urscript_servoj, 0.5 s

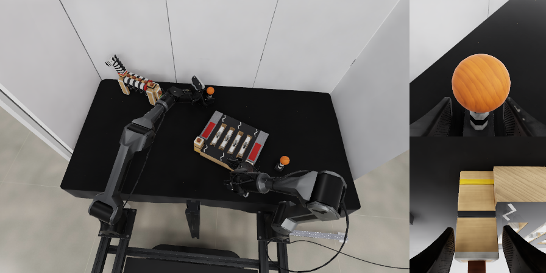R joints 63 81 -30 -52 57 -57, 208 -200 65, 58 -28 -77, 43 90 0, 46. L joints -22 151 -131 -64 38 80, 576 -41 41, 43 -76 -49, -87 -50 1, 47. Camera -158 -24 922, 50 0 -87, 3 -100 2
servoj([1.0919, 1.4111, -0.5250, -0.9028, 0.9882, -0.9936]) # right
rq_move(139) # right
servoj([-0.3769, 2.6416, -2.2833, -1.1127, 0.6632, 1.4022]) # left
rq_move(135) # left

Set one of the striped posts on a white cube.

servoj([0.8094, 1.2539, -0.8089, -0.7629, 1.1207, -1.3240]) # right
rq_move(137) # right
servoj([-0.3803, 2.6581, -2.3029, -1.0961, 0.6666, 1.3987]) # left
rq_move(137) # left
